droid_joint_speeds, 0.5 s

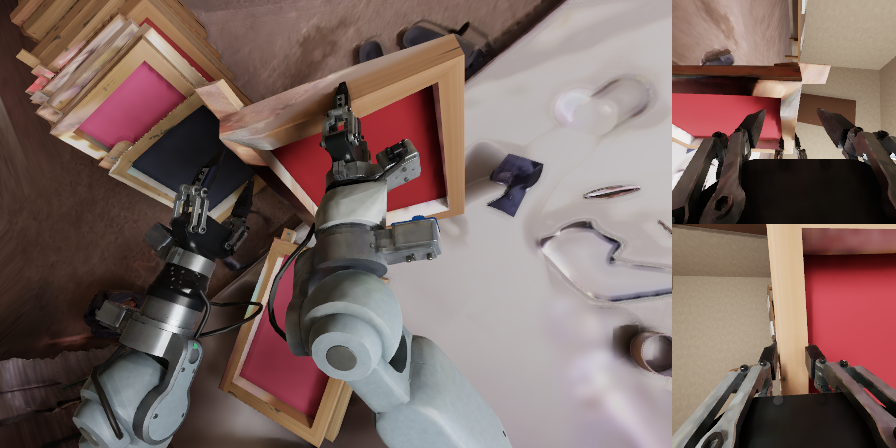R joints -30 72 -2 103 107 25 49, 697 -77 535, 95 15 -27, -26 -6 -96, 32. L joints 43 -71 -3 -122 -104 -29 -54, 599 73 550, 95 -18 -25, 26 5 96, 71. Camera 450 -213 951, 17 32 -93, 5 -95 -31

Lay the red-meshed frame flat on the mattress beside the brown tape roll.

[-0.01, -0.20, 0.23, -0.06, 0.25, -0.23, -0.04, 1.00, 0.22, 0.10, -0.22, -0.20, -0.10, 0.14, -0.11, 0.25]
